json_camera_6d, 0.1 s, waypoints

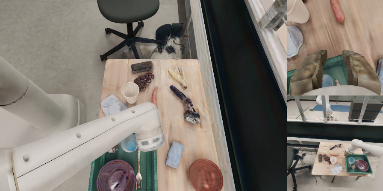R 17 109 693, 4 9 100, 95 32 -7, 64. Camera 792, 1 -45 -89
{"arm": {"position": [0.017, 0.109, 0.693], "rotation": [0.322, -0.944, 0.068, 0.946, 0.318, -0.070], "gripper": 0.064}}

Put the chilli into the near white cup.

{"arm": {"position": [0.047, 0.082, 0.727], "rotation": [0.126, -0.989, -0.073, 0.991, 0.129, -0.028], "gripper": 0.060}}
